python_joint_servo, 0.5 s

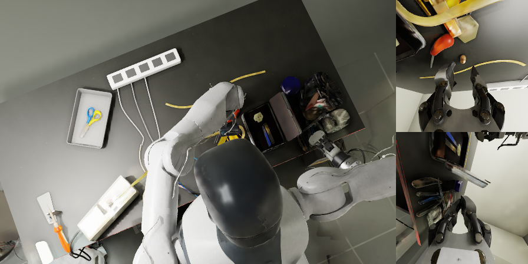R joints -55 17 -27 -119 -152 57 38, 181 -389 104, 89 28 -36, 30 22 93, 0. L joints -10 -116 43 -48 117 -39 37, 424 -142 49, 17 -4 -99, 27 96 1, 33. Camera 48 104 1800, 18 -7 -98, -39 -92 0
right.servo_j([-0.968, 0.297, -0.477, -2.077, -2.653, 0.999, 0.667])
right.gripper.move(0.000)
left.servo_j([-0.167, -2.030, 0.751, -0.830, 2.043, -0.686, 0.653])
left.gripper.move(0.033)

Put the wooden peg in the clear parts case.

left.servo_j([-0.147, -2.018, 0.712, -0.825, 2.101, -0.703, 0.669])
left.gripper.move(0.032)
